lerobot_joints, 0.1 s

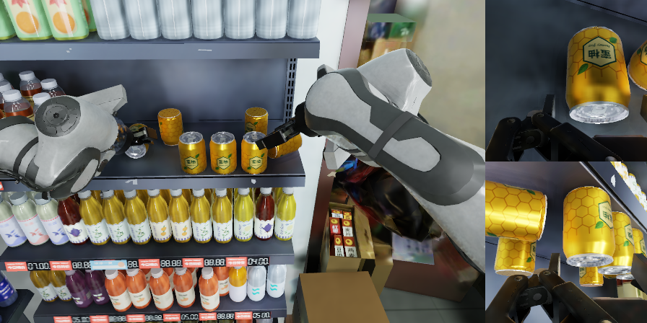R joints 33 -16 -8 -111 35 132 -53, 521 60 104, 35 68 -65, -88 47 0, 75. L joints -34 -46 41 -136 50 144 134, 529 419 36, 76 13 -64, 35 -91 22, 89. Camera -108 2 474, 81 16 -57, 19 -98 0
{"right_j1.pos": 33.2, "right_j2.pos": -16.2, "right_j3.pos": -7.7, "right_j4.pos": -110.7, "right_j5.pos": 35.0, "right_j6.pos": 131.9, "right_j7.pos": -52.8, "right_grip.pos": 84, "left_j1.pos": -33.8, "left_j2.pos": -45.6, "left_j3.pos": 40.9, "left_j4.pos": -135.8, "left_j5.pos": 50.0, "left_j6.pos": 144.3, "left_j7.pos": 133.5, "left_grip.pos": 100}

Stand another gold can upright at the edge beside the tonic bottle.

{"right_j1.pos": 33.2, "right_j2.pos": -16.2, "right_j3.pos": -7.7, "right_j4.pos": -110.7, "right_j5.pos": 35.0, "right_j6.pos": 131.9, "right_j7.pos": -52.8, "right_grip.pos": 84, "left_j1.pos": -35.3, "left_j2.pos": -41.4, "left_j3.pos": 43.8, "left_j4.pos": -134.5, "left_j5.pos": 50.5, "left_j6.pos": 148.8, "left_j7.pos": 132.3, "left_grip.pos": 100}
